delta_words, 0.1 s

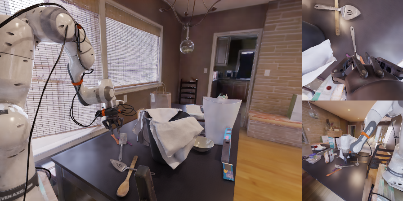R -224 411 888, 16 99 0, -99 16 4, 39. Camera 537, 0 21 98, 100 -2 0

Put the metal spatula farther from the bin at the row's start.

R right 14 down 30 away 14 ccw 6 open 1
